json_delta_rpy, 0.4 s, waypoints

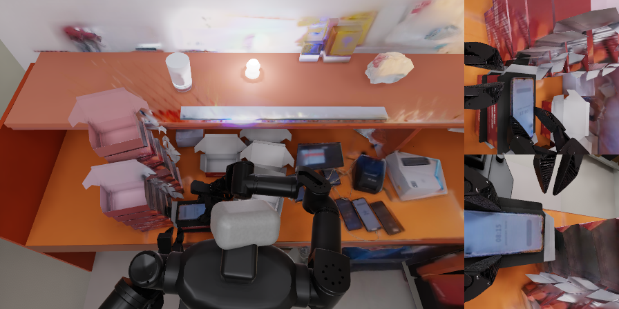R 309 186 141, -15 53 -84, 98 17 -7, 74. L 214 260 173, 82 11 -56, 14 -99 1, 18. Camera -101 19 1321, 52 3 -85, 9 -100 2

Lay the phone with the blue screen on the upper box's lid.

{"right": {"position": {"x": -0.8, "y": 0.5, "z": 0.0}, "rotation": {"roll": 0.0, "pitch": 0.0, "yaw": 0.1}, "grip": 1.00}, "left": {"position": {"x": 0.0, "y": 0.1, "z": -0.1}, "rotation": {"roll": 0.0, "pitch": 0.0, "yaw": -0.1}, "grip": 0.21}}
